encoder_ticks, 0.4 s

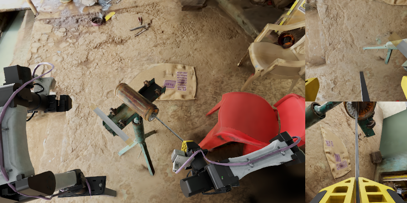R joints 105 46 31 -64 70 12, 122 -162 874, 89 30 -33, 41 -30 86, 3. L joints 13 78 97 -84 5 11, 272 357 992, 42 0 -91, 1 -100 0, 94. Camera -92 -19 1583, 52 -2 -86, -6 -100 -1
3238,2569,2399,1323,2850,2189,3,2192,2937,3148,1089,2105,2170,94

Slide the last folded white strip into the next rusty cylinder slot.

3236,2555,2384,1318,2886,2165,0,2192,2937,3148,1089,2105,2170,94
